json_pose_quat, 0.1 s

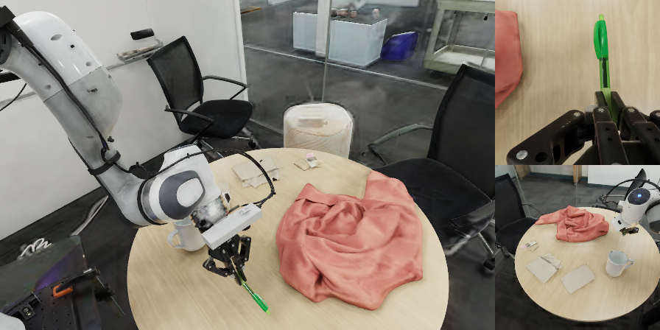R 512 -135 83, 6 -47 -88, -99 -10 -1, 10. Camera 342 -535 745, 39 70 -60, 83 -54 -9
{"arm": {"position": [0.512, -0.135, 0.083], "rotation": [0.161, 0.719, -0.650, 0.185], "gripper": 0.010}}

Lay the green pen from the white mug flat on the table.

{"arm": {"position": [0.526, -0.152, 0.048], "rotation": [0.180, 0.730, -0.622, 0.218], "gripper": 0.000}}
